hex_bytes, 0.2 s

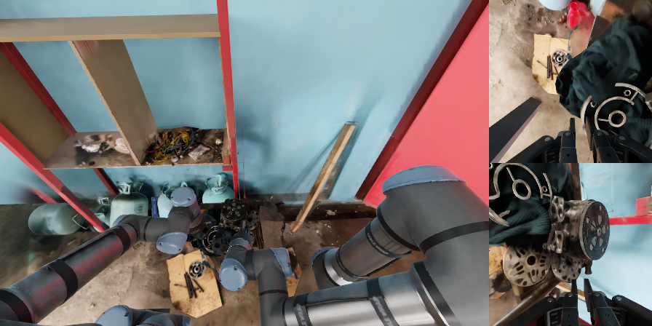R -9 787 394, 11 64 76, 9 -77 64, 13. L -209 838 376, 0 100 0, 88 0 48, 18. Camera 917, -1 71 70, 100 2 0

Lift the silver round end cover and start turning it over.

800800800800800800D918057FC7FB800800800CB6
